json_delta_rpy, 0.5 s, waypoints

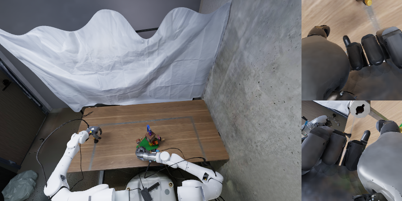R 421 64 127, 95 26 -17, 25 -96 -8, 18, tips -67 -151 218, -66 -176 218, -31 -144 124, -10 -148 121, 4 -149 111. L 555 433 133, -11 -8 -99, 97 22 -12, 33, tips -52 140 226, -51 183 227, -23 143 133, -4 147 129, 11 154 118. Camera -90 -40 1311, 67 -1 -75, -6 -100 -3

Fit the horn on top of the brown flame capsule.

{"right": {"position": {"x": -0.1, "y": 0.0, "z": 0.0}, "rotation": {"roll": 0.0, "pitch": -0.1, "yaw": 0.0}, "grip": 0.21, "thumb": {"thumb_x": 0.4, "thumb_y": -0.6, "thumb_z": -0.2}, "index": {"index_x": 0.2, "index_y": 0.6, "index_z": -0.2}, "middle": {"middle_x": 0.0, "middle_y": -0.1, "middle_z": -0.2}, "ring": {"ring_x": 0.1, "ring_y": 0.2, "ring_z": 0.3}, "little": {"little_x": -0.1, "little_y": -0.2, "little_z": -0.2}}, "left": {"position": {"x": 20.4, "y": 83.9, "z": -30.2}, "rotation": {"roll": 5.0, "pitch": -5.5, "yaw": 3.5}, "grip": 0.34, "thumb": {"thumb_x": -0.4, "thumb_y": -0.6, "thumb_z": 0.2}, "index": {"index_x": -0.3, "index_y": 0.8, "index_z": 0.2}, "middle": {"middle_x": -0.1, "middle_y": 0.1, "middle_z": -0.2}, "little": {"little_x": -0.1, "little_y": 0.2, "little_z": -0.2}}}
